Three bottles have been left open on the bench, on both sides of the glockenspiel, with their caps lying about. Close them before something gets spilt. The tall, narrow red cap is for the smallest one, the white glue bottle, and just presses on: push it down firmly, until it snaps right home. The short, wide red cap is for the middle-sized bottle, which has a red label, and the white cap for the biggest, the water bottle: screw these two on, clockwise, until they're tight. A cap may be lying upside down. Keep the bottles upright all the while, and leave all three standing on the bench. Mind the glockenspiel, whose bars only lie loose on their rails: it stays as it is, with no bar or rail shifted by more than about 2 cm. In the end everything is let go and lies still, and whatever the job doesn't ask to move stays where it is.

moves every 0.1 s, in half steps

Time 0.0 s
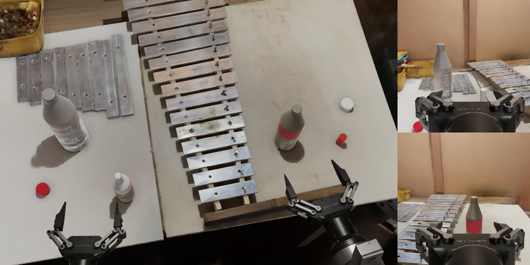C569 R553745328470523593595501531103e603726173 L444745310499524597600501501102e441723145

R521516513495492496460 L504512501498506499471
R543534523491484495460 L508524500496512501471
R559536532492484491460 L502528501495510503479
R557540532490484491476 L504528501496510501494
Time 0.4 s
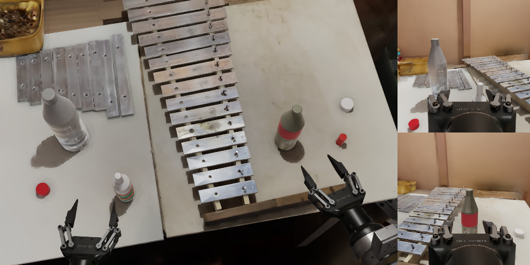C569 R559751332460529587591500541057e611725179 L446749310505527596600501494074e437722146

R557540532490484491488 L506530502494512500500
R557538532490486491495 L501528502494512500500
R557540532490484491500 L501528502496512501500
R557540532490482491500 L504532501495512503500
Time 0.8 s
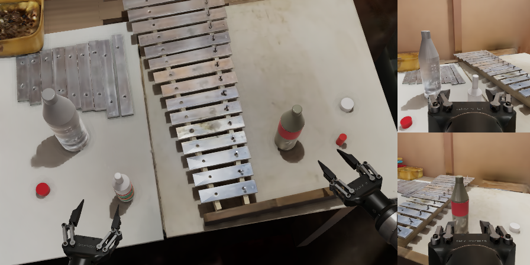C569 R569758338451537579585499553049e623723190 L447755310514531594599501485073e432722148

R559538532490486491500 L504530501495512503500
R557538532490486493500 L506528502494512500500
R555538531490484493500 L504528501494512500500
R554536529490486493500 L502528501496510501500
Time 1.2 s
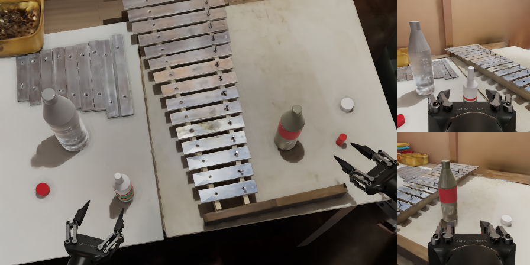C569 R578765343445544571579499562049e631720201 L449759310522534592597500477073e427722150

R534524519493492496500 L499518502498506501500
R527520514495494496500 L500514500498504501500
R523520513495492496500 L504514499498506499500
R527518514497492497500 L504516499496506499500
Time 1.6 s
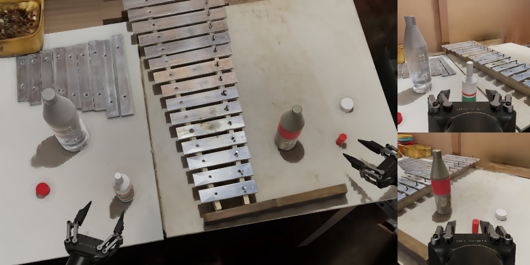C569 R585769346442549565574499567049e635717209 L449763310525535590596500473073e425721152

R521516513497494497500 L502514501498504501500
R518516510497496497500 L504510501498504501500
R514510508496496499500 L504510501
R513510506496496499500 L502508501498504499500
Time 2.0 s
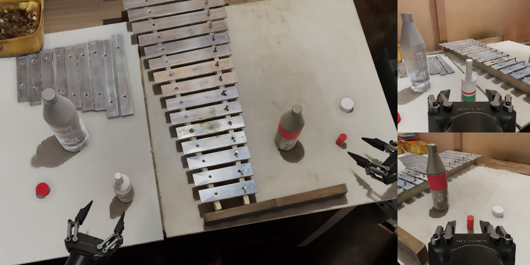C569 R588772348440551562572500570049e637716213 L450764310527536589596501471073e423722153

R513510506 L502510499
R511510505499496498500 L500508500
R509510505 L502506501500502500500
R507504504 L502504501e490496505
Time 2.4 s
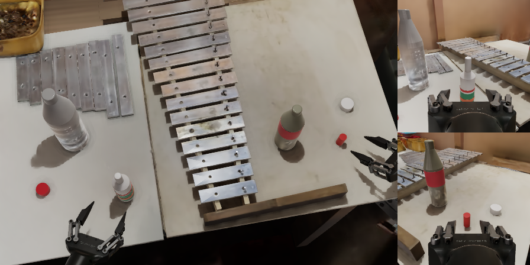C569 R590773349440552560570500571049e637715216 L450766310529537588595500469073e422722154

hold
hold
hold
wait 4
R486514511
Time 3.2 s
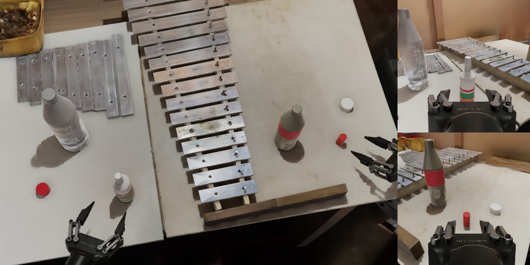C569 R590773349440553560570500571049e637715216 L450766310529537588595500469073e421721154

R477526520
R472526523
R479522521
R488512513
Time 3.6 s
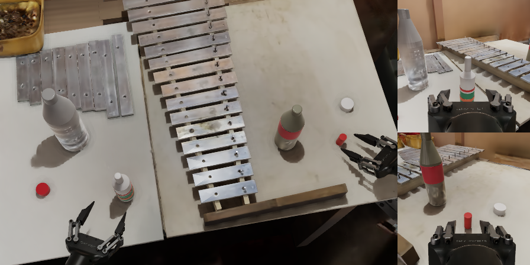C569 R586779353439553559570499572049e634719221 L450766310529537588595500469073e421721154

R490508512
R490508512
R488508513
R488508511
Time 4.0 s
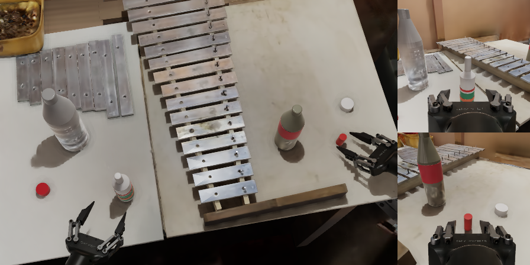C569 R584781355440553559570499572049e633721223 L450766310529537588595500469073e421721154

R490506512
R491508510
R491506508
R494504505499500502460
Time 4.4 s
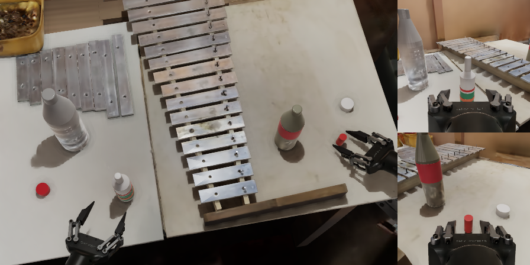C569 R582782356439553559570500572043e632722224 L450766310529537588595500469073e421721154

R497500503500500500460
R499498502500500500464
R498498501500500500483
R498500501500500500484
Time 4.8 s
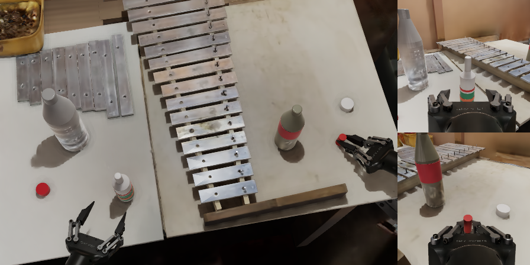C569 R582782357439553559570500572017e632722224 L450766310529537588595500469073e421721154

R498498501500500500484
R499498502500500500484
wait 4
R488460492
R475418484
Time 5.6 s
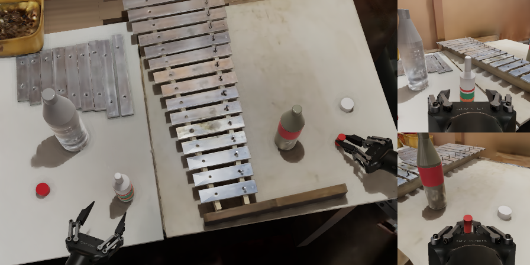C569 R581778356440554559570501571017e632721223 L450766310529537588595500469073e421721154

R459418477
R447442469
R439462461
R461472476
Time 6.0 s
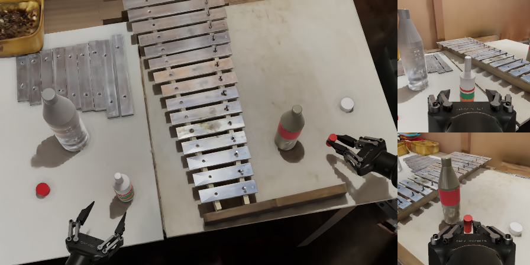C569 R572767351440554559570500571017e634719218 L450766310529537588595500469073e421721154

R461472476
R454470472
R440462463
R461474476
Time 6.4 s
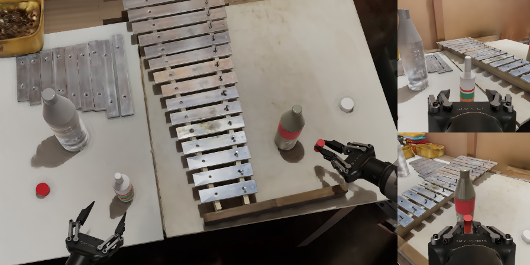C569 R563761345440553559570499572017e634719214 L450766310529537588595500469073e421721154

R461474476e512486489
R454468472e514484489
R441464461
R458476473
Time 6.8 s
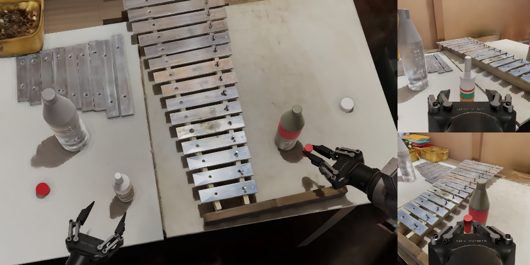C569 R555756340440553560570499571017e635718212 L450766310529537588595500469073e421721154

R458476473
R451474469e511486497
R438464463e515484500
R460478473
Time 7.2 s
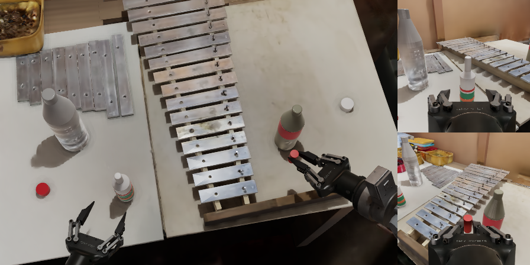C569 R546751335440553560570499571017e636717211 L450766310529537588595500469073e421721154

R457480477
R447478474501500502490e507492511
R431468467e509490517
R457482475
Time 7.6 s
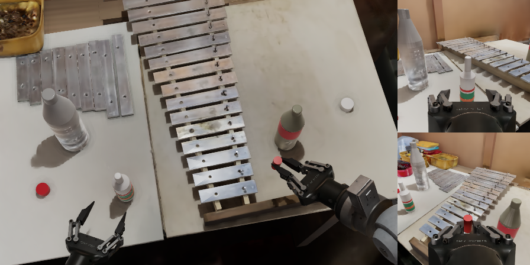C569 R535746329439552560570500571017e637716214 L450766310529537588595500469073e421721154

R454482478
R444484477e496506528
R426476469e503498545
R454484480
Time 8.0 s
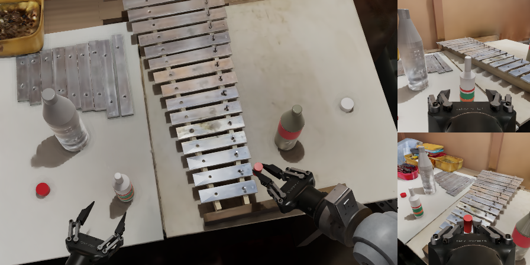C569 R525743325439552560570500571017e636717219 L450766310529537588595500469073e421721154

R451488481
R441490482e502496557
R425486473e499494573
R453490482
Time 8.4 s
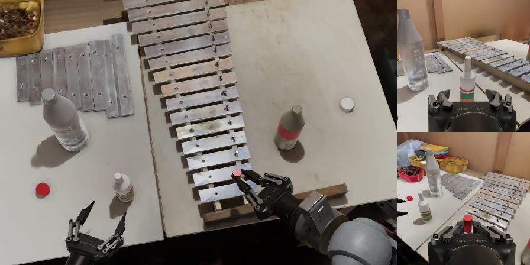C569 R514741321439552560570500571017e635717229 L450766310529537588595500469073e421721154

R451494483
R438498485e474514557
R423496479e466516571
R450496487
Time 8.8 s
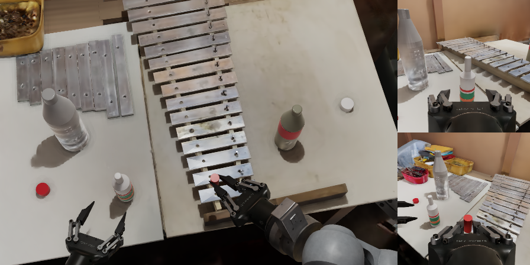C569 R503741318439552560570500571017e630720240 L450766310529537588595500469073e421721154

R449500489
R438504490e456522549
R422504483
R451502489
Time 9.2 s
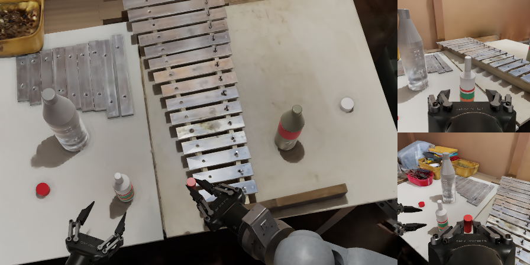C569 R492741316439552560570499571017e623724247 L450766310529537588595500469073e421721154

R449504489
R440506490e449516545
R427504484e443518545
R450504491
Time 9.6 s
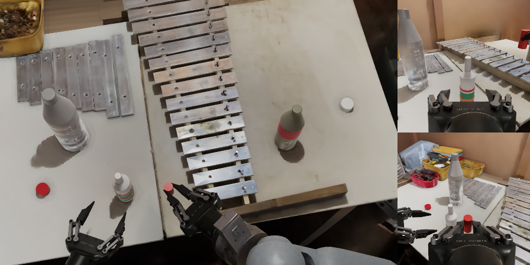C569 R481742314439552560570500571017e613727255 L450766310529537588595500469073e421721154

R459504492
R464506495e473496536
R462504493e477488543
R471502498
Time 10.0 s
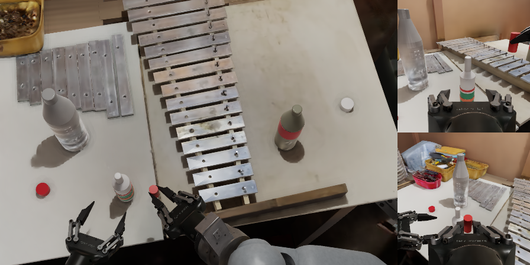C569 R473743313439552560570500572017e606727262 L450766310529537588595500469073e421721154

R475502494
R482502497e490482533
R484502497e496472543
R487500502
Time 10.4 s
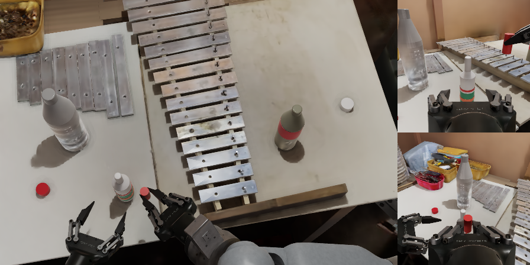C569 R469743312439552560570500572017e603725268 L450766310529537588595500469073e421721154

R486502498
R484502497e490480533
R490502497e498468541
R497500503
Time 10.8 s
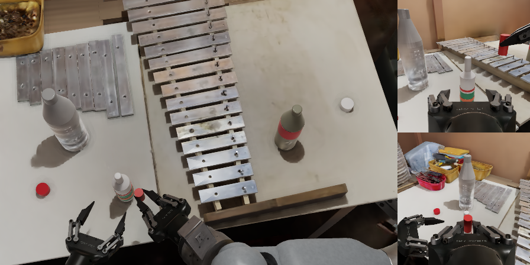C569 R466743311439552560570500572017e602722272 L450766310529537588595500469073e421721154

hold
hold
hold
hold
R496500505 L503502505
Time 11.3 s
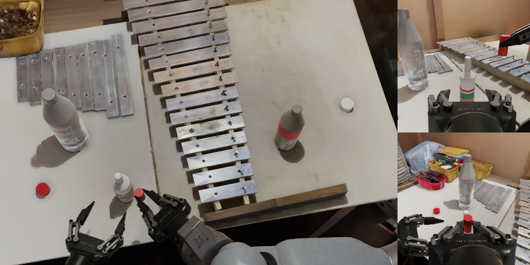C569 R467744312439552560570500572017e601721274 L450766310529537588595500469073e421721154

R493500508 L503504509
R491500510e495474530 L504504507
R489500509e495468536 L504506507
R490498512 L503508509
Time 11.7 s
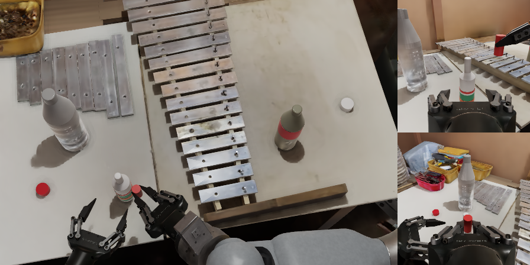C569 R465744314439552560570500572017e600718278 L451766312529537588595500468073e421722156

R491500508 L503506509
R489500507e493480523 L504506507
R489500509e492474527 L505506510
R490498512 L503508509
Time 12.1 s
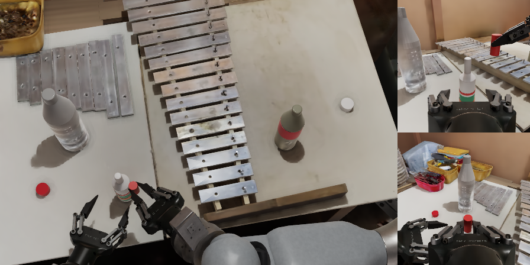C569 R463744315439552560570500572017e599715282 L452767314529537588595500468073e421724158

R489500507 L503508509
R488502507 L503508509
R489500507e492480519 L504506507
R489500507e493476523 L504506507
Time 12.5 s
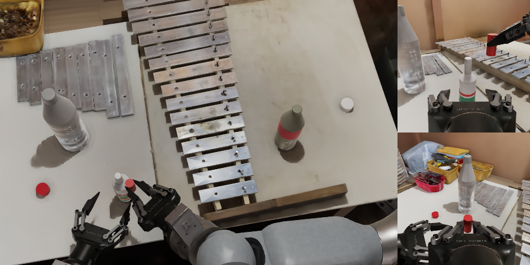C569 R461744317439552560570500571017e597713284 L452768316529537588595500469073e422725160

R488498511 L503506509
R489502507 L503506509
R489500507 L503508509
R489500509 L505508510
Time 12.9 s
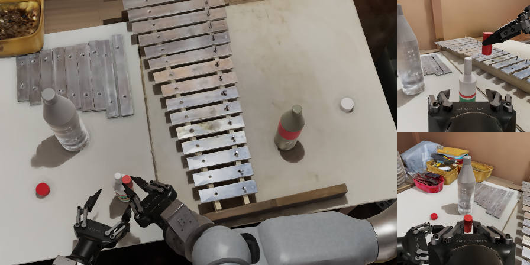C569 R460745319439552560570500572017e595711286 L453769318529537588595500468073e422727162

R489500507e492486514 L504506507
R489500509e492484514 L504506507
R489500509 L503508509
R489500507 L503506509
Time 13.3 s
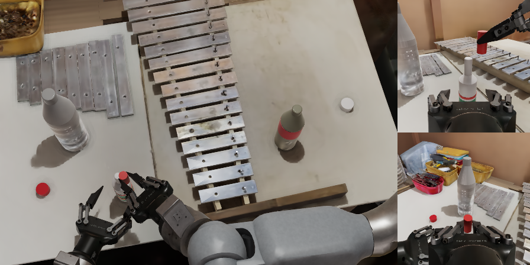C569 R458745321439552560570500571017e594709288 L454770320529537588595500469073e422728163

R489500507 L503506509
R487500509 L505506510
R489500507 L504506507
R489498507 L504508507
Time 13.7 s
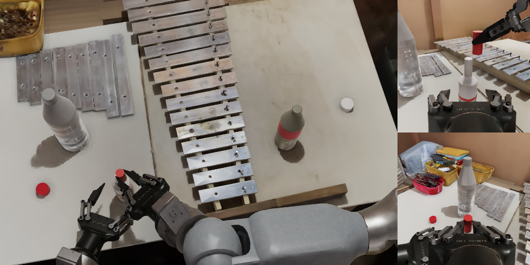C569 R456745322439552560570500571017e592709288 L454770322529537588595500469073e423729165

R487498509e490488512 L503508509
R489498509e490486512 L503506509
R489504507 L503506509
R491510503 L505508510
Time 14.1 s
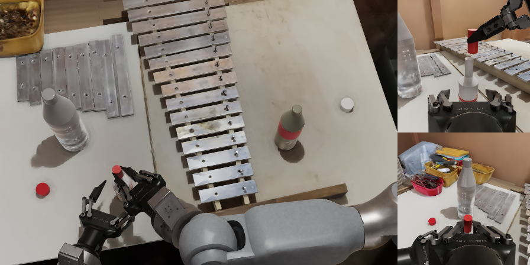C569 R454745324439552560570500571017e590708290 L455771324529537588595500469073e423730167

R493508502 L506508508
R496510501 L504506507
R496512499 L503506509
R497514497 L503506509
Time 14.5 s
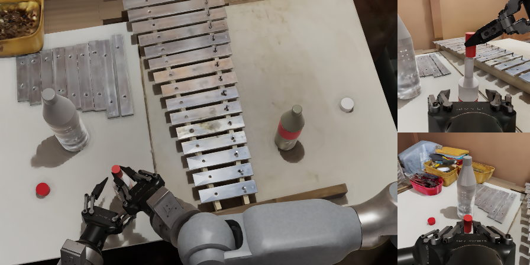C569 R454747325439552560570500571017e590708290 L455772326529537588595500469073e423731169

R497514497 L503506505
R497514497 L502504501
R499514498
R499514498
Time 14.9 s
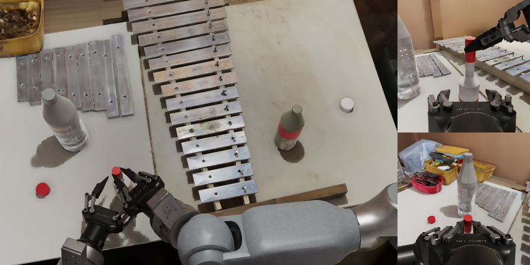C569 R453750325439552560570500572017e590709289 L455772326529537588595500469073e424732170

R499516498
R499514498
R499514498
R498516499
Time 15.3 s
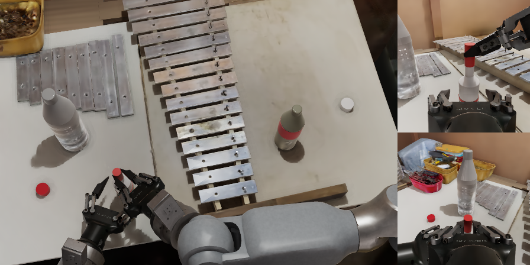C569 R453752325439552560570500572017e590709289 L456773326529537588595500469073e424732170

R499516498
R499514498
R499514498
R499514498
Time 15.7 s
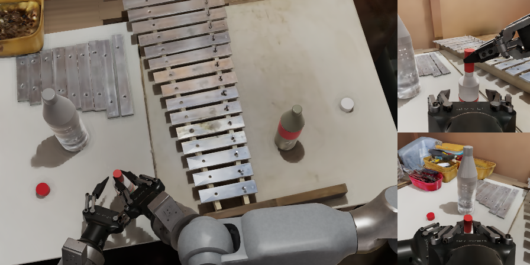C569 R453755325439552560570500571017e590710289 L456773326529537588595500469073e424732170

R499510498
R499504498
hold
hold
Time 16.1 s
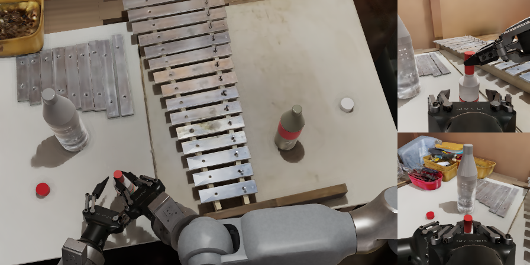C569 R453756325439552560570500571017e590710288 L456773326529537588595500469073e424732170

L500500500500500500460
L500500500500500500460
L500500500500500500460
L500500500500500500460
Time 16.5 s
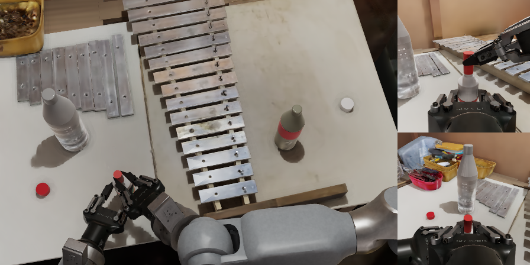C569 R453756324439552560570500572017e590711288 L456773326529537588595500469039e424732170

L498498501500500500463
L498500501500500500463
L498500499499500502463
R502508499
R503514497
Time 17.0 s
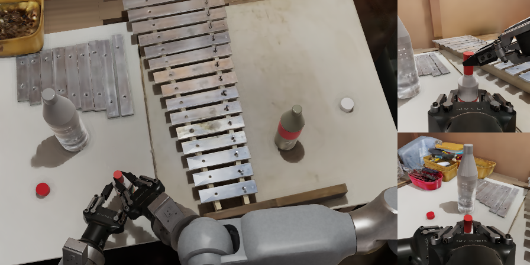C569 R453756324439552560570500571017e590711288 L456773326529537588595500469038e424732170

R506518493
R507522492
R509528490
R510532488
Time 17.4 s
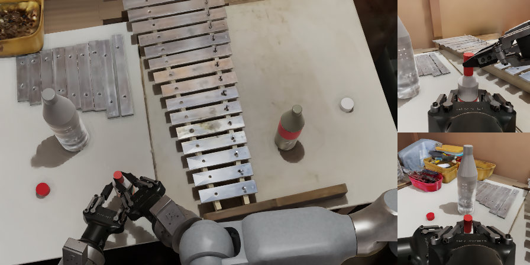C569 R453756324438549561570500571017e590711287 L456773326529537588595500468038e424732170

R512538487
R515544486
R515550484
R518554482495500494490
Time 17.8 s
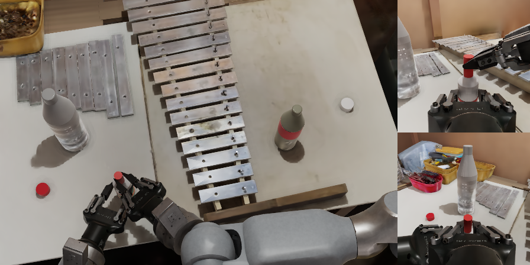C569 R453757324437547562570500571017e591712287 L456773326529538588595500468038e424732170

R518556480495500494490e512518483
R521562479493498494490
R522568475492498491490
R525574474491500489490
